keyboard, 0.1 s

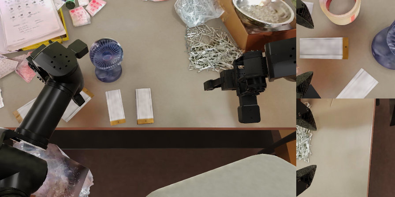R 253 693 395, -2 94 34, -100 0 -7, 77. L -286 757 385, 1 100 0, 78 0 -63, 92. Camera 815, 0 89 45, 100 0 0

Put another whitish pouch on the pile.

-
